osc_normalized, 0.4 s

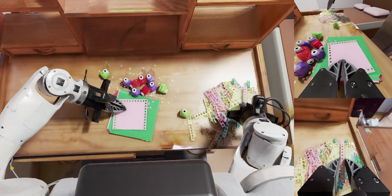R 246 -342 56, 58 -20 -79, -17 -98 12, 10. L 258 82 17, -20 -72 -66, -96 28 -1, 0. Camera 96 -2 832, 23 -1 -97, -3 -100 0

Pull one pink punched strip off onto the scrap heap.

[0.001, -0.001, -0.021, 0.000, 0.002, -0.001, 0.36, 0.000, 0.000, 0.000, 0.000, 0.000, 0.000, 1.00]
